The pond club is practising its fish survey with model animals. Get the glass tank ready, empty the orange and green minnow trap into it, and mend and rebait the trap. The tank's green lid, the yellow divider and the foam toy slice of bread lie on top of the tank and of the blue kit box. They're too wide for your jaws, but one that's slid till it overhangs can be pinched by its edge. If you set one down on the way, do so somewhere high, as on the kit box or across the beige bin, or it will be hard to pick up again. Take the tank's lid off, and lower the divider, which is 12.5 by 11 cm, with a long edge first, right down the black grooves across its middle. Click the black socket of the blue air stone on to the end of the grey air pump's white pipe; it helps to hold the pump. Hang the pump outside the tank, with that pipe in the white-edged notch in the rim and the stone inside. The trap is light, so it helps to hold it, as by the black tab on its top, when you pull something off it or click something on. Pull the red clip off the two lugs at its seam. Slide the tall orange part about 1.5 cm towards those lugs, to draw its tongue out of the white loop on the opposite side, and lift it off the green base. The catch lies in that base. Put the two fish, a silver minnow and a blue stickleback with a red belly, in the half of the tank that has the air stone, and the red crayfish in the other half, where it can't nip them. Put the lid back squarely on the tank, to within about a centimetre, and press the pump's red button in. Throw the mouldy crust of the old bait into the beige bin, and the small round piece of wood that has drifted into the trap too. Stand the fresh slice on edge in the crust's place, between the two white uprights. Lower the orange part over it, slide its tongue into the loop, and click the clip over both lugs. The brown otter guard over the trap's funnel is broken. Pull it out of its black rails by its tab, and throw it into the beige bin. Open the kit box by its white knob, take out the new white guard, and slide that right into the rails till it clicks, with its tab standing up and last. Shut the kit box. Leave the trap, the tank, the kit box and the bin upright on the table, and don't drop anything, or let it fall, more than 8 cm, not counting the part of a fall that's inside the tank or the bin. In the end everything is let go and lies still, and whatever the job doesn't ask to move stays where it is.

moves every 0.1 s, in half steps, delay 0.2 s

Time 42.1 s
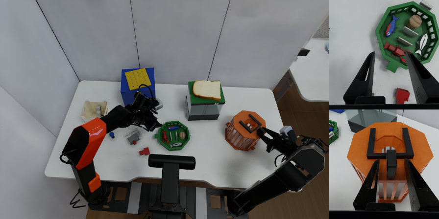C557 R608695352445526579582500557035 L496703366557578527554489417045

L554532489496518504500
L564530489496522504500
L569530487496526504500
L552532490496518506500
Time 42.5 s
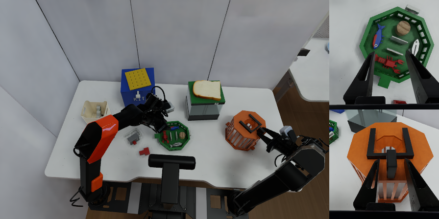C557 R608695352445526579582500557035 L508707364558579518543489410045

L538536494496512504500
L528536495498510502500
L522534495500508502500
L520528495500506500500
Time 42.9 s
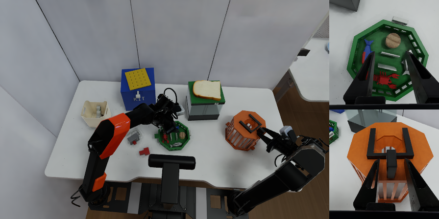C557 R608695352445526579582500557035 L517712363558581510532488406045

L516522495500506500500
L512520495
L512516495498504500500
L512516495498506500500
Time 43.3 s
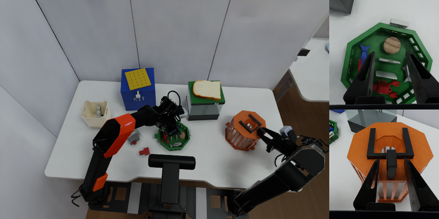C557 R608695352445526579582500557035 L520717363558581508529489405045

L512516495
L510512498
L508506498
L504502498
